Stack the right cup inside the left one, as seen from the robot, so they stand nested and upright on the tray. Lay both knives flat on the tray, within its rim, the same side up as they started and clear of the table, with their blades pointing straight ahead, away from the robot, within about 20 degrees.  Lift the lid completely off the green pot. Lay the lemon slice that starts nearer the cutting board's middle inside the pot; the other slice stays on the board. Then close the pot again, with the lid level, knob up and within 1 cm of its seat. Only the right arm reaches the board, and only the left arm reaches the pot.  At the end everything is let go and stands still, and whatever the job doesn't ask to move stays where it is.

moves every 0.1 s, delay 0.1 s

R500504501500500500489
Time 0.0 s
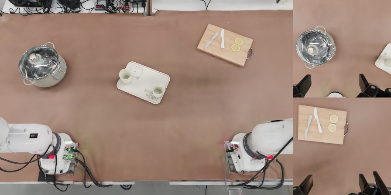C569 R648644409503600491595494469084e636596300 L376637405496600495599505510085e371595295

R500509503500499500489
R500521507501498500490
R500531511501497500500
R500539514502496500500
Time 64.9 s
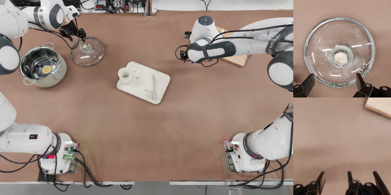C569 R565746405499600501600501492044e614610321 L389732433504600501600496491075e373612327

R541489524 L504519511498500505500
R541490524499499500500 L499515507499499505500
R540492524 L496505506500499506500
R540493525499500499500 L495498505501499506500
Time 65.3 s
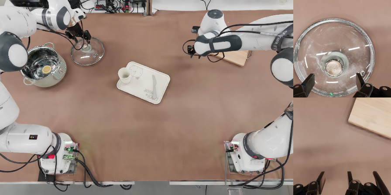C569 R576743412499600501600501492044e617610323 L392740435504600499599496489075e374617333

R539495526 L495493504501499506500
R538497527 L496491504501499505500
R537499528 L496491503501498505500
R538500529499499500500 L496491503501498505500
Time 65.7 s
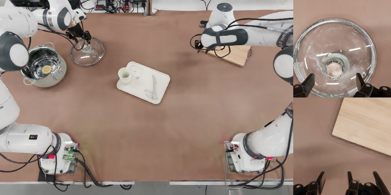C569 R587741419500600501600500490044e620611324 L392741436504600499599496489075e374618333

R538501530 L496492502501498505500
R538501530 L496492502501499505500
R538501530498499500500 L496492502501499505500
R538500530 L496492502501499505500
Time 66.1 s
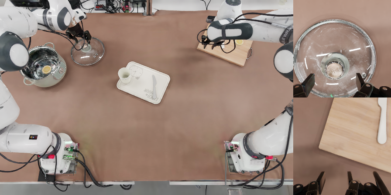C569 R598740427500600501599500489044e623613328 L392740436504600499599496489075e374618333

R538500530499499500500 L496492502501499505500
R538500531 L496492501500499505500
R538500530499499500500 L497492501500499504500
R538500530 L497493499500499503500
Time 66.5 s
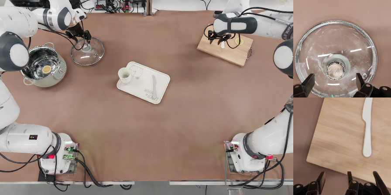C569 R608739435500600501599500488044e626616331 L392740437502600500599498490075e374618333

R538500531499500500500 L496495498499499503500
R538500531 L496495497
R537502530 L496495497
R533503527 L496495497
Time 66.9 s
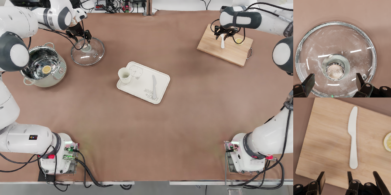C569 R619738443500600501599500486044e630620335 L392740437502600500599498490075e375618333

R529504524 L496495497
R522509518 L496495497
R516512513 L496495498
R512514509 L497496498
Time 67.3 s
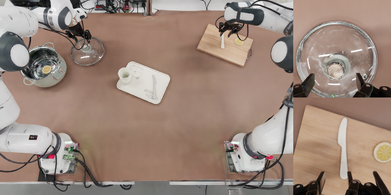C569 R626739449500600501599500486044e632624339 L392739437500600500600500490075e375618333

R510513507 L498497498
R510512507499499500500 L499498498
R509511506 L499498498
R508510505 L499498498
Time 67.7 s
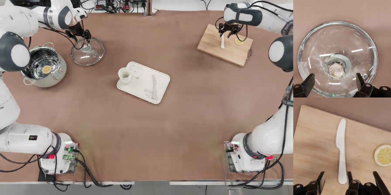C569 R627743450500600500599500486044e632627341 L391739437500600500600500491075e375618333

R508510504 L499498498
R507508504 L499498498
R507505504 L499498498
R507503505 L499498498
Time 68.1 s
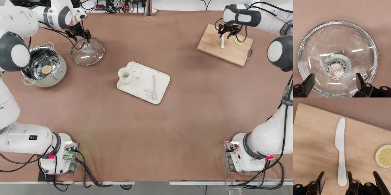C569 R627745450500600500599500485044e632628342 L391739437500600499600500491075e375617333

R507502505 L499498498
R507502505 L499498498
R507502504
R507502504
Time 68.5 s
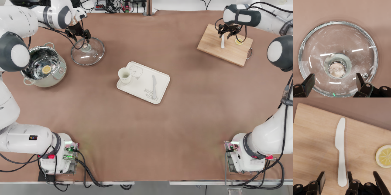C569 R627745450500600500599500485044e632628342 L391738437499600499600501491075e375617333

R506502504
R505502504 L500501498
R505501504 L500501498
R505501503
R505501503
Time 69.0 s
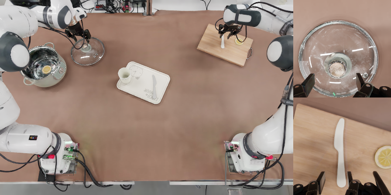C569 R628745451500600500599500485044e632629342 L391738437499600499600501491075e375617333

R505501503
R505501503
R505501503
R505502503
R505502503
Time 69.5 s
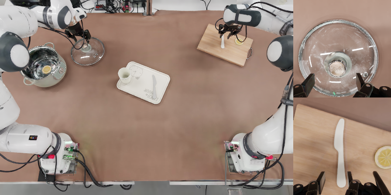C569 R628745451500600500599500486044e633629342 L391738436499600499600501491075e375617333

R504502502
R503501502
R502501502
R502500502
R502501502
R502501502
R502501502
R502501502
R503504502 L500505501
R504507503 L500509501
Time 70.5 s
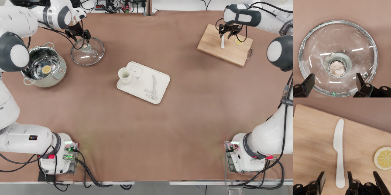C569 R629745451500600500599500486044e633629343 L391738436499600499600501491075e375617333

R505513503 L500516501
R504518503 L500522501
R503521503 L500526503
R502521503 L500528504
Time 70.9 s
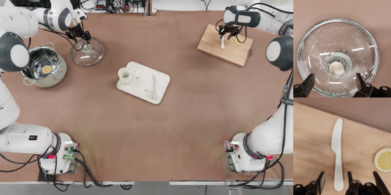C569 R630749451500600499599500487044e633631344 L391741435499600500600501490075e375617333

R501515503 L500524505
R501511503 L500521506
R501508503 L500518506
R501506503 L500516506
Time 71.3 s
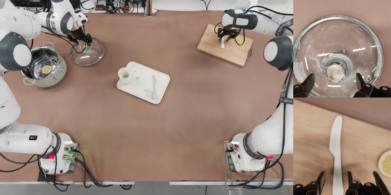C569 R630754451500600499599500486044e633633345 L391746435500600499600500490075e375619335

R501506502 L500515506
R501507502 L500516506
R501508502 L500516506
R501508502 L499516506
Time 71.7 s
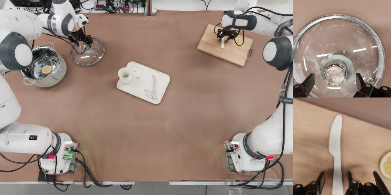C569 R630756451500600499599500486044e633634346 L391748435500600500600500490075e375620336

R501506502 L499514506
R501503502 L500511506
R501501502 L500509506
R501501502 L500507507
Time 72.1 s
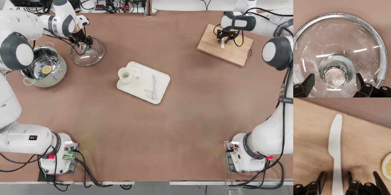C569 R630757451500600499599500486044e633635346 L391750435500600499600500490075e375621337

L500507507
L500507507
L500507507
L500507507
L500507507
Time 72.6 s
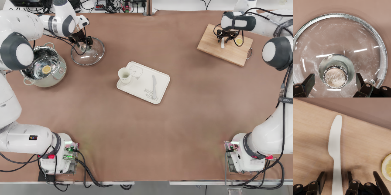C569 R630757452500600500599500487044e633635346 L391751435500600499600500490075e375621337

L500505506
L501503505
L501501503
hold
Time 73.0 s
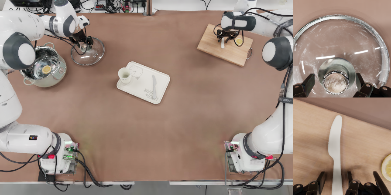C569 R630757452500600500599500487044e633635346 L391753436499600499600500490075e375623338

hold
L500498500
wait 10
R500501500500500500460 L500499499500500500460
R500501500500500500460 L500499499500500500460
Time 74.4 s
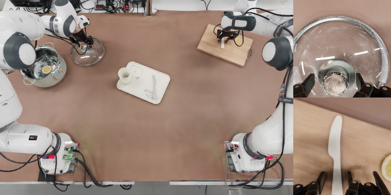C569 R630757452500600500599500487043e633635346 L391752437499600500600501491075e375623338

R500501499500500500460 L500499499500500500460
R499502498499500500473 L500499499500500500460
R500503497499500500483 L500499499500500500460
R500503497499500500483 L500499499500500500460
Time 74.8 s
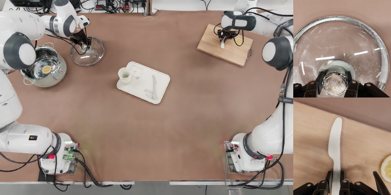C569 R630757453500600501599500487017e633635346 L391752437499600500600501491042e376623338

R500503497499500500483 L500499499500500500460
R500503497 L500499499500500500460
R500503497
R500503497
R500503497
R500503497
R500497497 L500492499
R500490497 L500486499
R495476494 L500468499
R491463491 L500450499
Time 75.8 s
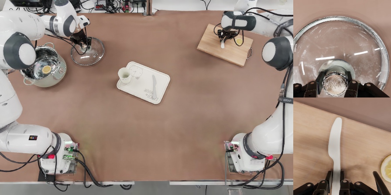C569 R630757453500600501599500487017e633635346 L391752437499600499600501491042e375622338

R483462485 L500438501
R475463478499499500490 L501432501
R473469473 L501440501
R471476467 L502444500
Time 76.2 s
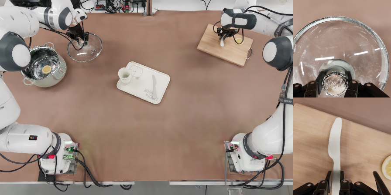C569 R626752453499600502599501489017e632633345 L390738436498600499600502491042e375617333

R471481465498501499490 L503447501
R474483467 L504452502
R472483467 L501451500
R471483467499501499490 L497449497501499498490
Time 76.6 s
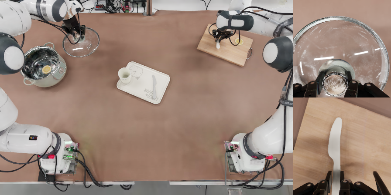C569 R618751448499600500600501491017e629629342 L390724436497600499600502491042e375612328

R476482469 L496455496
R474482468 L486465490501497497490
R471482466 L477474484501495497490
R467483463501501499490 L469484478501494497490
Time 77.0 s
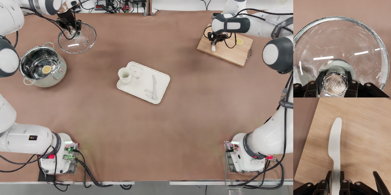C569 R609751442499600499600501492017e626626340 L387714434497600499600503492042e374608323

R464483461 L466489472501493496490
R464483460501500498490 L466491470501493496490
R466483459 L468491471502493496490
R467482460500500498490 L469490472503494496490
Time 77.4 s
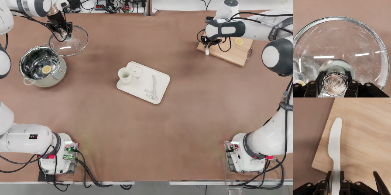C569 R597752435498600500600502493017e622623337 L375713427496600497600504499042e371605318

R469483461 L470491473503494495490
R469483462501500497490 L470491473504494495490
R470483462501500497490 L470491473504495495490
R469483462501500497490 L470491474504495496490
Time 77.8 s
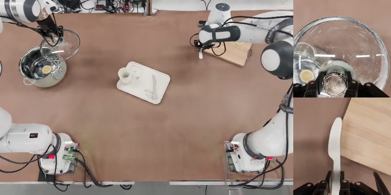C569 R586752427497600499600503495017e618620334 L364712419496600496600505507042e369601311

R469483462501500497490 L470491474504496496490
R470484463501500497490 L470490475504496496490
R471484463502500497490 L469490476504496496490
R471484463502500497490 L469490476504495496490
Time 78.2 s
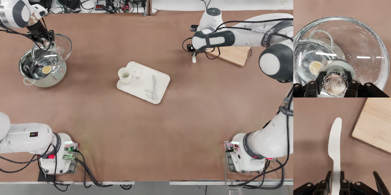C569 R574752420497600498600503496017e615618331 L352712411496600496599505514042e367598305

R471484463502500497490 L469491476504495496490
R471484463502500497490 L470491477505496496490
R471484464502500497490 L470491477505496496490
R472484464502500497490 L470493478505496496490
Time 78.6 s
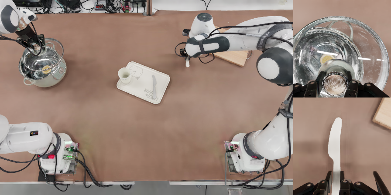C569 R562752412498600499600502498017e611617328 L341712403496600495598505521042e365596300

R472484465502500497490 L470495478505496496490
R473484465502500497490 L479503485505497496490
R473484466502500498490 L488510491505499497490
R473484466502499498490 L498513498505500497490
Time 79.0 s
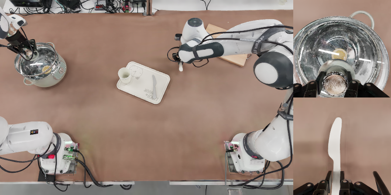C569 R551752404498600498600502499017e607617326 L331714396497600495596504527042e364595296

R473485466502499498490 L503513503505501497490
R473485466502500497490 L504510506504502497490
R473485467502500497490 L503507509504502497490
R472486467502500497490 L502504511504502497490
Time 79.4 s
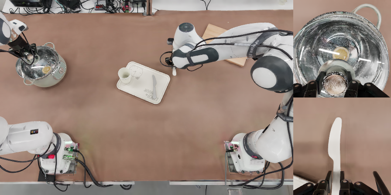C569 R539752396497600498600503502017e603617324 L331719393497600496596504527042e363595296

R472486468502500497490 L501501512504502497490
R472486470502500497490 L501500512504502497490
R471487472502500497490 L501498511504502497490
R470487473502500497490 L501498511504501497490
